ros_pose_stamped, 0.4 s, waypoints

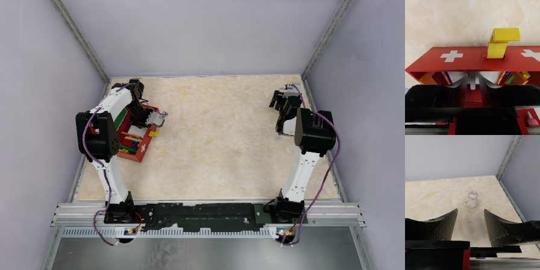R 550 -398 58, 97 -17 -15, -17 -99 0, 69. L 403 300 49, -3 -12 -99, -96 27 -1, 28. Camera -107 -19 862, 48 3 -88, 0 -100 -3
right_pose: {position: {x: 0.5497, y: -0.3978, z: 0.0580}, orientation: {x: 0.757, y: -0.065, z: 0.648, w: 0.055}}
right_gripper: {position: 0.0694}
left_pose: {position: {x: 0.4026, y: 0.2996, z: 0.0494}, orientation: {x: 0.603, y: -0.795, z: 0.041, w: 0.048}}
left_gripper: {position: 0.0281}

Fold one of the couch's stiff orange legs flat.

right_gripper: {position: 0.0695}
left_pose: {position: {x: 0.4015, y: 0.2981, z: 0.0838}, orientation: {x: 0.603, y: -0.796, z: 0.031, w: 0.035}}
left_gripper: {position: 0.0300}
